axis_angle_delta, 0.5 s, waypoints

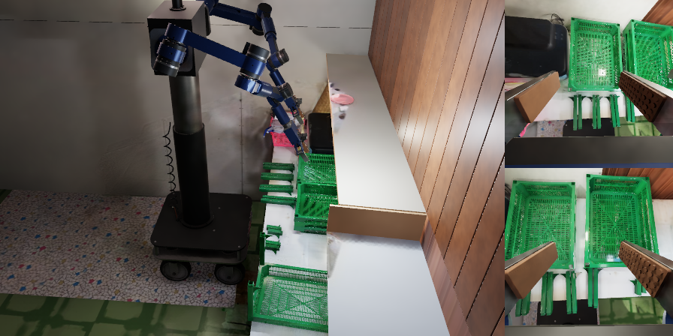R 546 -175 259, 53 -5 -85, -3 -100 4, 75. L 523 74 310, 54 -11 -84, -3 -99 11, 75. Base. Camera 443 -1904 1366, -7 82 -56, 100 9 0

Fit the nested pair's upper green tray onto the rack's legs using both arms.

right position: 0.0 0.0 0.0; rotation: 0.59 0.03 -0.81 0.1
left position: -0.1 0.1 0.1; rotation: 0.21 -0.77 -0.60 0.1
base: 2.0 1.5 0.0
